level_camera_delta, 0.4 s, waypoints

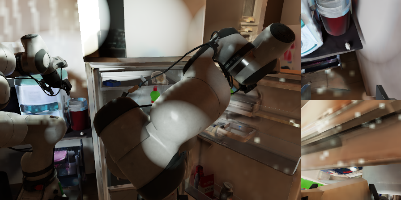R 352 185 812, 3 58 82, 62 63 -47, 72. L -494 294 1019, 3 87 50, 100 -2 -4, 89. Camera 812, 0 30 95, 100 0 0

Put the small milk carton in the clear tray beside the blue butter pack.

R409503596496513561462 L500500500500500500501
